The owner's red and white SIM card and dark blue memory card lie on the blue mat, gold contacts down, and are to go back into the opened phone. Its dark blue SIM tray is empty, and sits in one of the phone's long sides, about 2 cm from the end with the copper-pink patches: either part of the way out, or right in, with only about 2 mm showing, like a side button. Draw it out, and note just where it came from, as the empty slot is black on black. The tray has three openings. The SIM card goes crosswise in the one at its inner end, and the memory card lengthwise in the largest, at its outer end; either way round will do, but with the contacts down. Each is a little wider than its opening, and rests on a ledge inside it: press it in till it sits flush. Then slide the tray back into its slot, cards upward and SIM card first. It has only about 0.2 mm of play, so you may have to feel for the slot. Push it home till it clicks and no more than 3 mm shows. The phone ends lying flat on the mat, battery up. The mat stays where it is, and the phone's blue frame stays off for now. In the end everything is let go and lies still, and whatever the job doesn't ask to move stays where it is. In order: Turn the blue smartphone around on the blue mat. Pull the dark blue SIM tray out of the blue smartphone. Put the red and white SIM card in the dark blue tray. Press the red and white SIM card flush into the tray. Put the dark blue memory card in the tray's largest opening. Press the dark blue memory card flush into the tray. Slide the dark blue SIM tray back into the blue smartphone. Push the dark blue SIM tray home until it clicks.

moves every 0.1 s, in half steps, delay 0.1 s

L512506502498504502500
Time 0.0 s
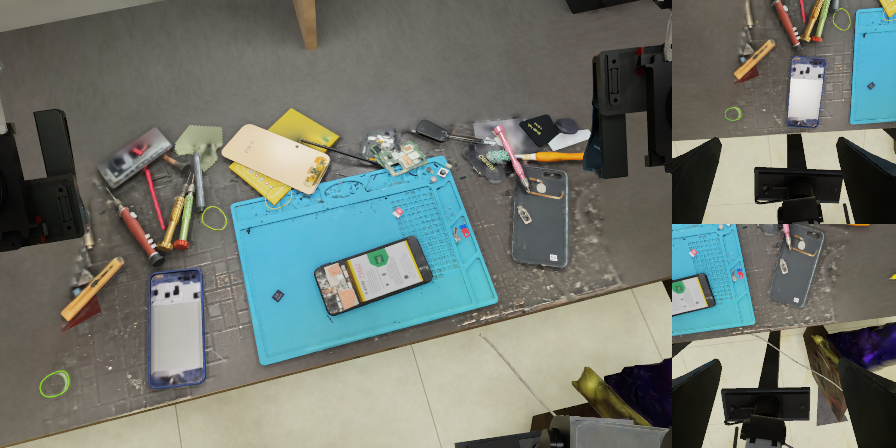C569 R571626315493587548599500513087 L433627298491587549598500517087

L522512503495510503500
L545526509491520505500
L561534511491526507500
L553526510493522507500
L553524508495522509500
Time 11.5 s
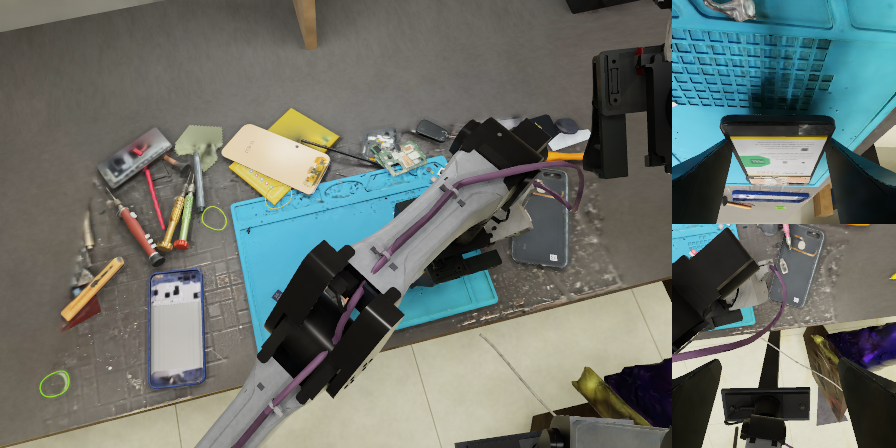C569 R571626315493587548599500513087 L526698311488599494534498406070

L498496502
L500496502
L498496500
L500496500
L498496500
L498496500
hold
L498496500
L496496501500494500490
L494496501500488500490
L489496504500476500490
L483496505500466500490
L479494505500454500490
L477494505500446500490
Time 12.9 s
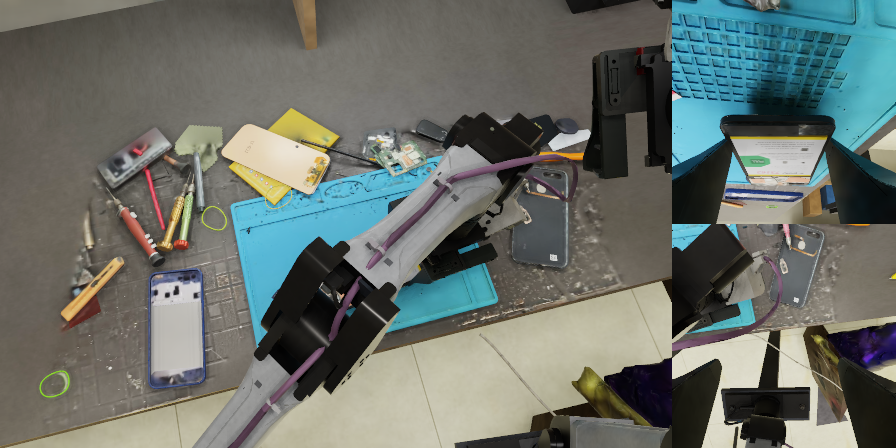C569 R571626315493587548599500513087 L524698312488599493542499409070

L478494501500442500490
L478492499498440498490
L480490497498440498490
L484490500501440496490
L484490500501440496490
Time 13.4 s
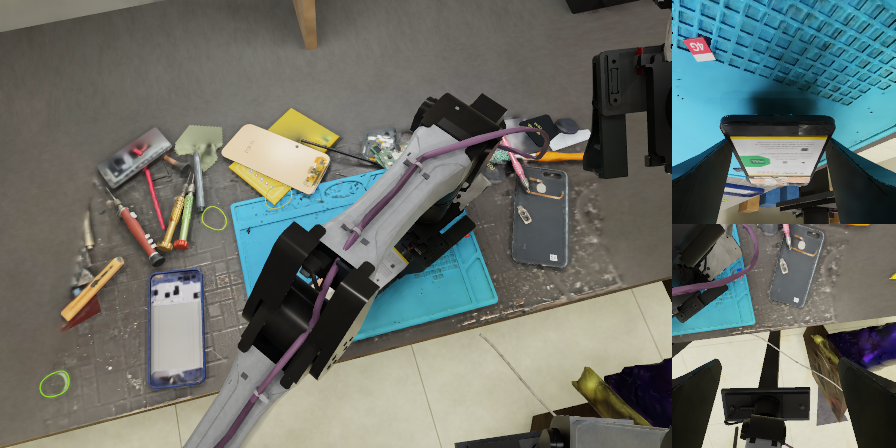C569 R571626315493587548599500513087 L518698313488599490569501428070

L486492500501438496490
L484492500501438496490
L486492500501438496490
L486492500501440496490
L486492500501440496490
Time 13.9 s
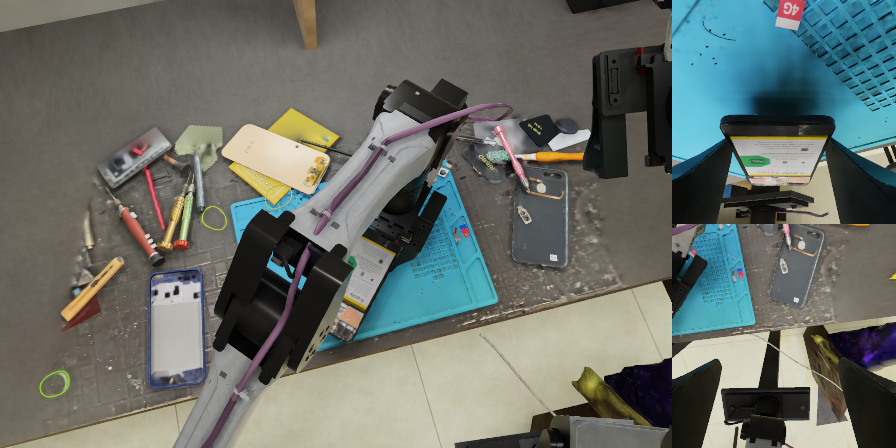C569 R571626315493587548599500513087 L512698314492599488590502456070

L486494500499440496490
L486494500499438496490
L486494500499438496490
L486494498499438496490
L486492498499438496490
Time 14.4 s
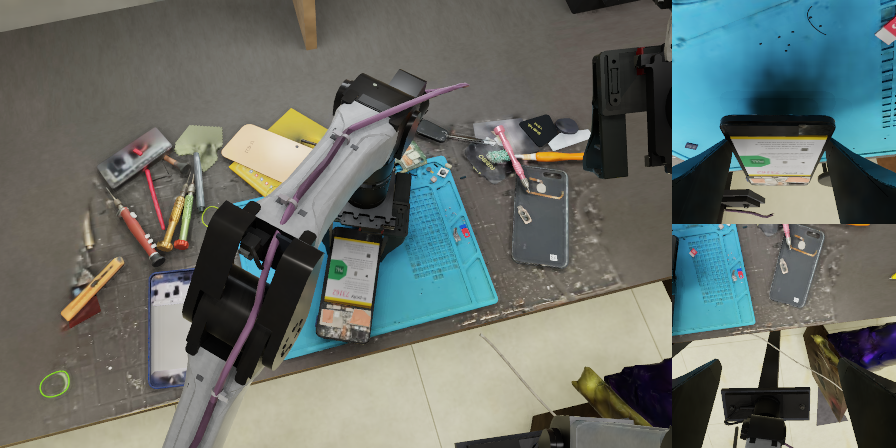C569 R571626315493587548599500513087 L507698314496599487599503490070

L488494500501440496490
L488494500499440496490
L488494500499440496490
L486496498499438494490
L486496500499438494490
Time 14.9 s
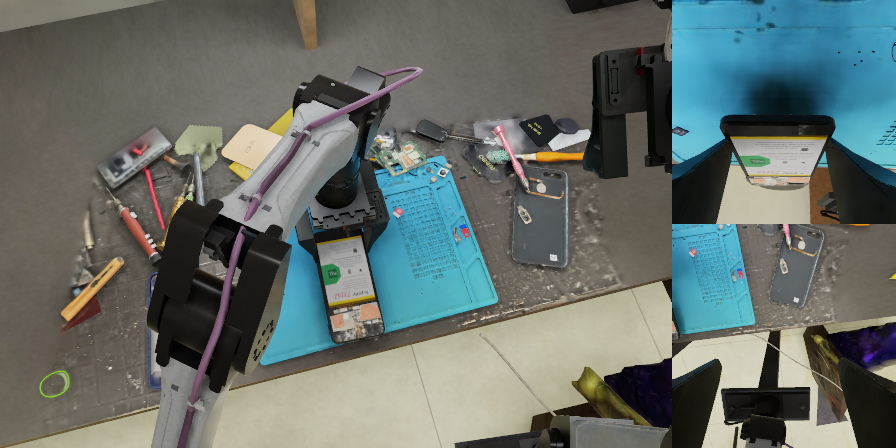C569 R571626315493587548599500513087 L502697314500599488597503525070

L486494498499438496490
L488496500499438496490
R490510498 L490498498497440495490
R481522495 L488500500497440493490
R461540490 L490500500499442494490
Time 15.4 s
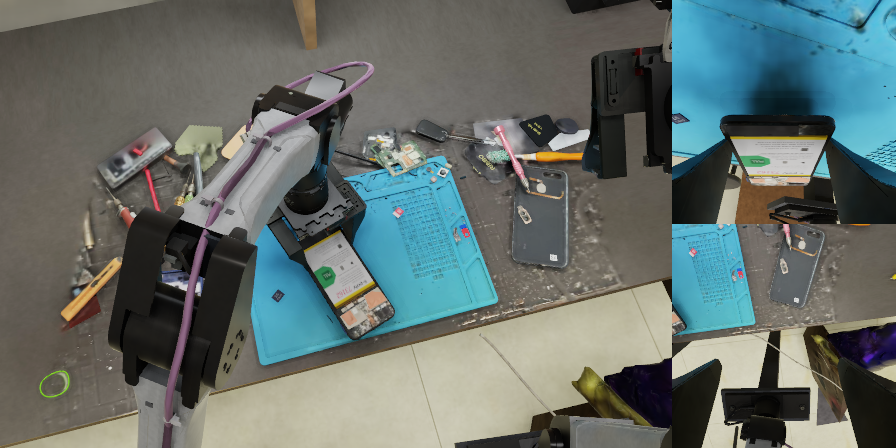C569 R570628315493588548599501514087 L497698314503599490582503557070

R448548484504504501500 L490500500499446494490
R452542480504506501500 L496498499497454493490
R455544479504510501500 L498498502497456493490
R454548483504512499500 L496500501497456493490
R452552482502512498500 L496500501499458494490
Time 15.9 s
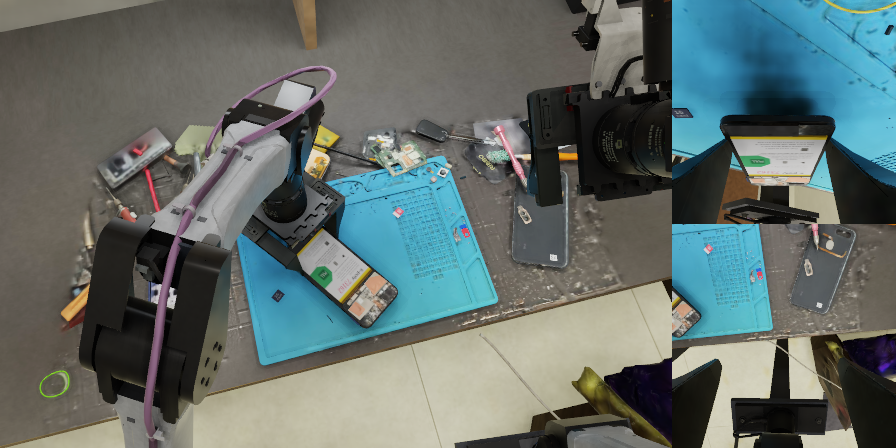C569 R559638313491587548599501516087 L494698314506600492563502578070

R452554482502512498500 L494500501499458494490
R452554484504514499500 L496498501499456494490
R454552483504514501500 L496498499497458493490
R456552485506514501500 L496498501497456493490
R454552485506514501500 L494500501497456493490
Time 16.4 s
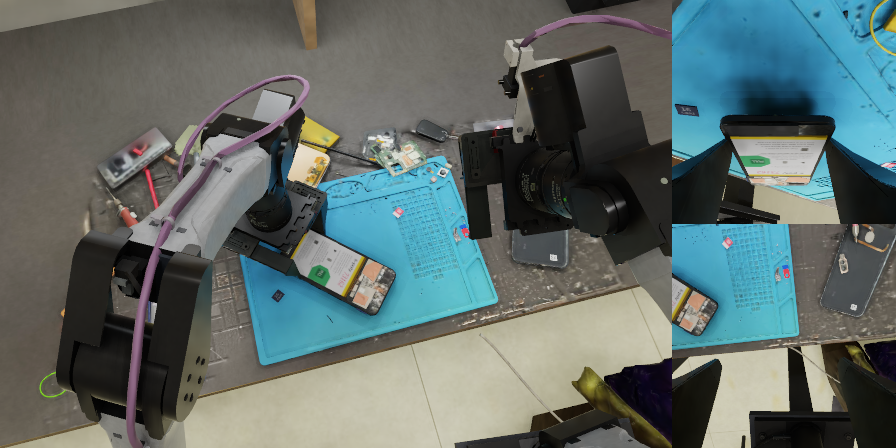C569 R546653310492587549599501515087 L491699313507600495541502591070

R456552485506512499500 L494500501499458494490
R455552487506512499500 L496500501499458494490
R455554489506514499500 L495498503499456494490
R457552489504514499500 L493500503497458493490
R457558489504514499500 L493500503497460493490
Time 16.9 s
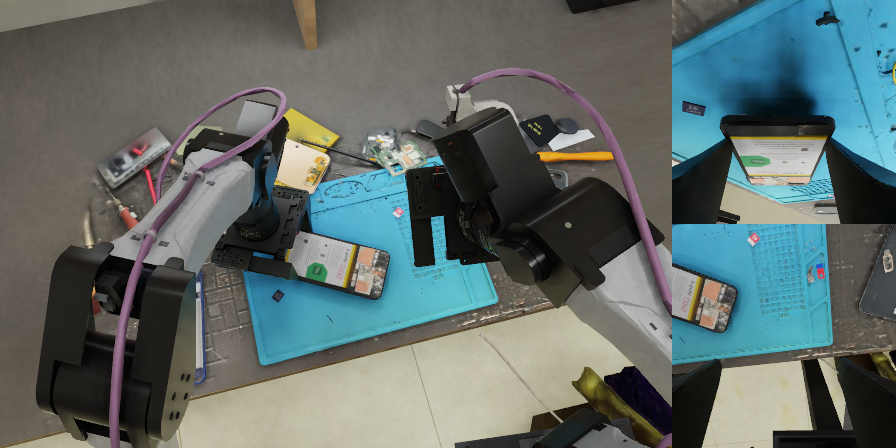C569 R534664307492586551599501513087 L488699313508600498518501598070

R455566491502512498500 L495500503499464494490
R457566491502512498500 L500500502499466494490
R457566491503512496500 L500498502499472494490
R457568491505512497500 L501500504499474494490
R461566490505512497500 L501500504499478494490
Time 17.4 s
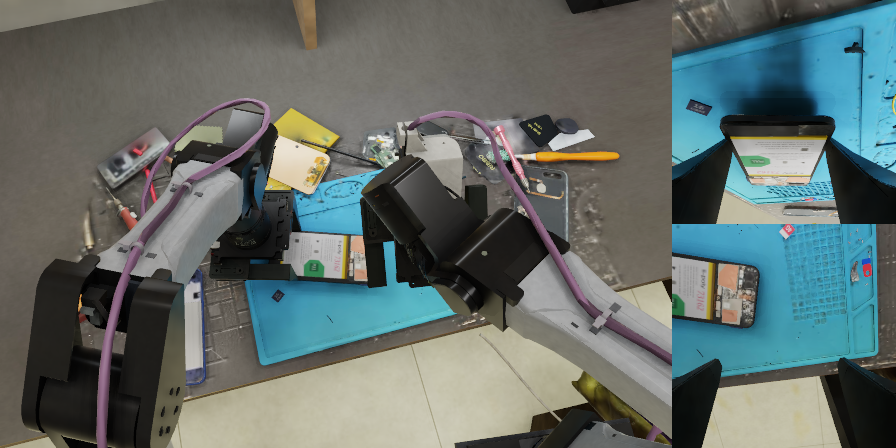C569 R522677305493585552599501512087 L486700313508600500501500600070

R481544493503512496500 L504500503499484494490
R486538498503510496500 L504498503499488496490
R486534502504508499500 L505498505499492496490
R484540498503506496500 L505498505499494494490
R489538494503506496500 L506498503499494494490
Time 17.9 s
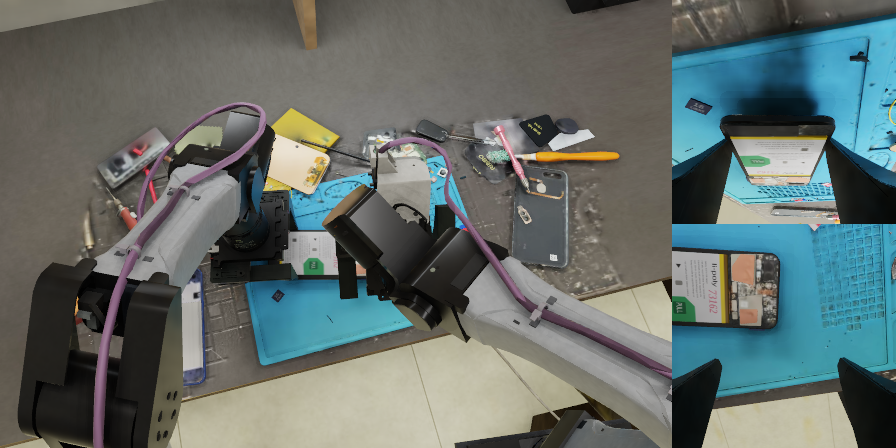C569 R518685304494585552600501509087 L486700313508600500496500600070

R490530496503504496500 L506500503499496496490
R496522497503504496500 L506500503
R498520500503504496500 L504500503
R498520500505504497500
R498524500503504496500
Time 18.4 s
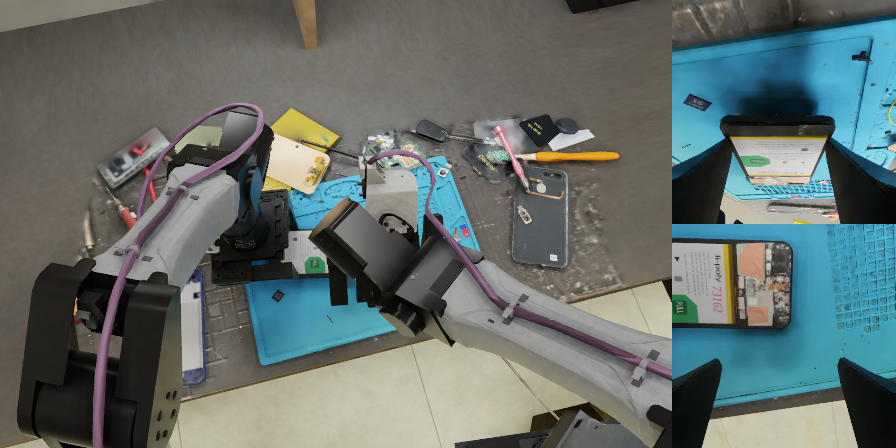C569 R515689303495585552600501508087 L486699313510600500494501600070

R500524498503504496500
R500520500
R502514498
R504510501
R504508501
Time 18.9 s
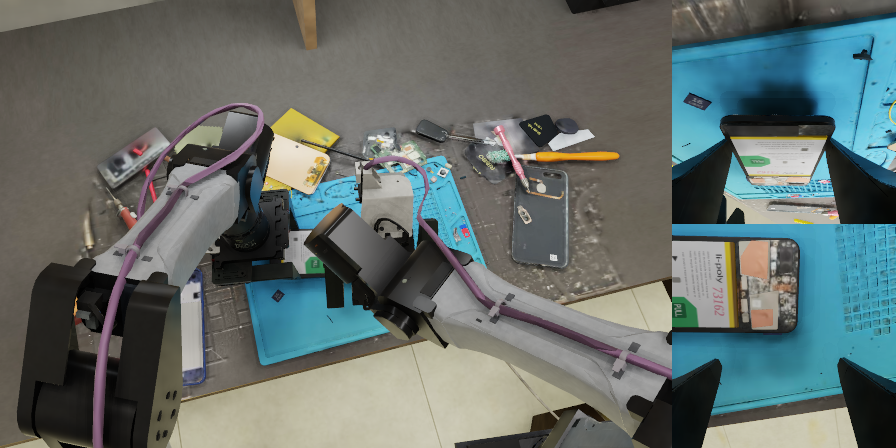C569 R514692303495585552600501507087 L486699313510599500494501600070

R504506501
R504506501
R504506501
R504506501
R504504501
hold
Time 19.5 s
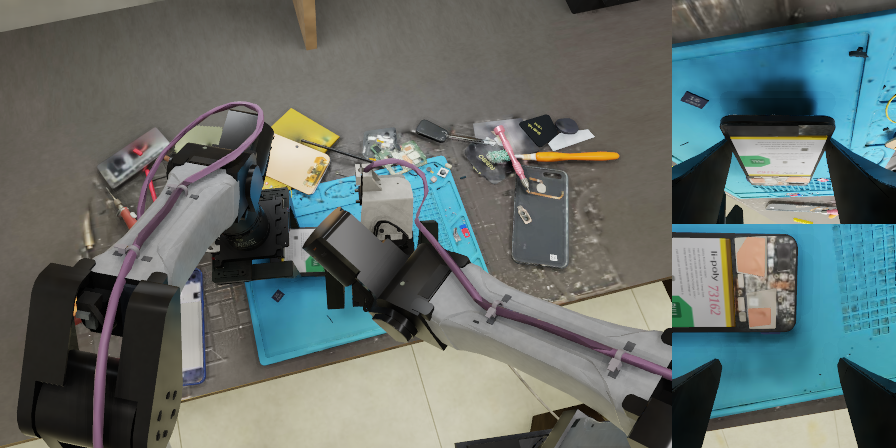C569 R515693303497585553600500506087 L487699314510599500494501600070

hold
hold
hold
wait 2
R496510499500500502471
R494518499500500502471
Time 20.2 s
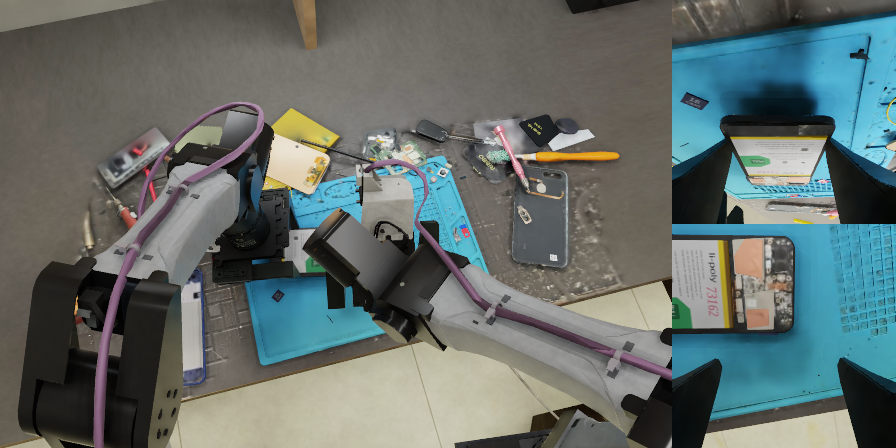C569 R515693303497584553600500506080 L487699314510599500494501600070

R494524499498500502460
R496522497498500502466
R494518497498502502478
R496514497498502502495
R494514497
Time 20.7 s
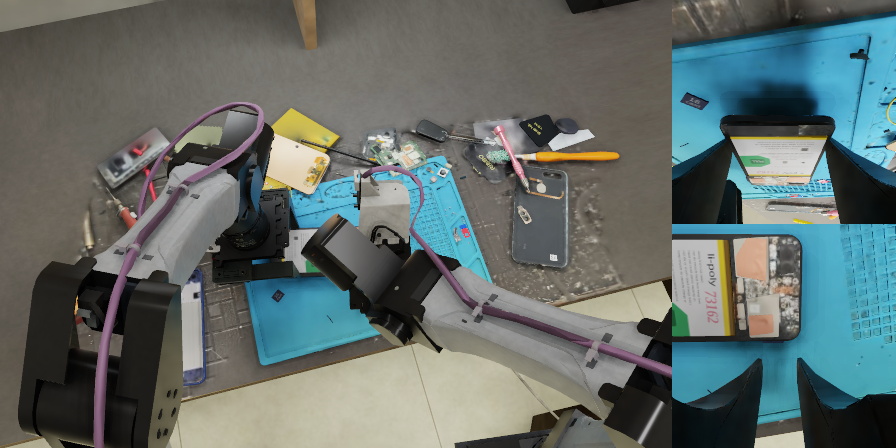C569 R513698303496584554600501505025 L487699314510599500494501600070

R494514497497500504500
R494516497
R496512497
R496506497
R496502497
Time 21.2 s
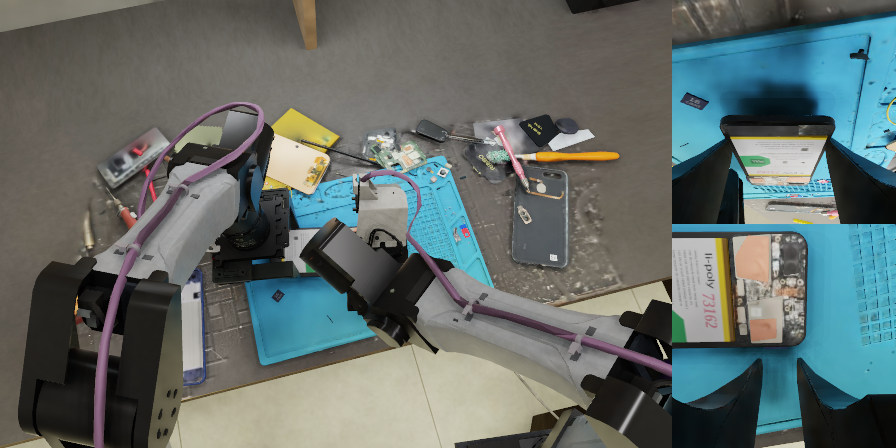C569 R513700303496584554600501505025 L487699314510599500494501600070

R496500497
R496500497
R496500497
R496500497
hold
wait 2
